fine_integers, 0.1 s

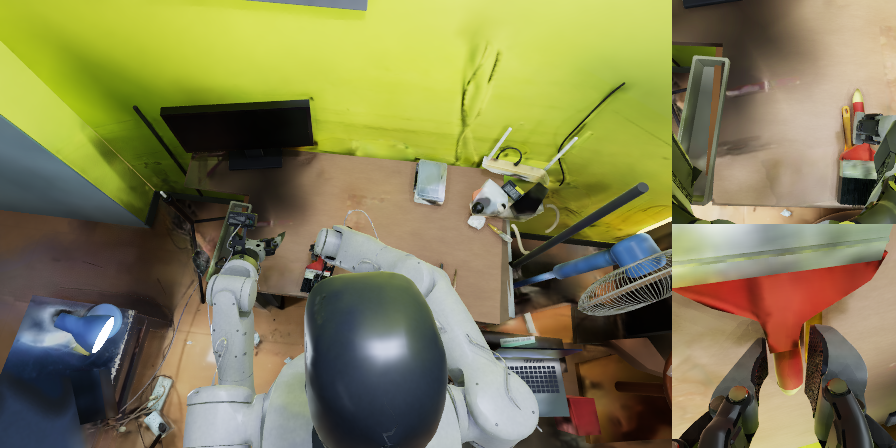R 456 76 24, 16 20 -97, 23 95 23, 25. L 458 233 284, 81 -14 -57, -16 -99 2, 121. Camera 79 26 1359, 34 0 -94, -4 -100 -1
45556,7613,2392,3698,29679,3315,2517,45759,23267,28411,27002,-2036,14069,12060

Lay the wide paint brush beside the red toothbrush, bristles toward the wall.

45777,7629,4492,3708,29664,3352,0,45756,23243,28408,26998,-2040,14066,12060
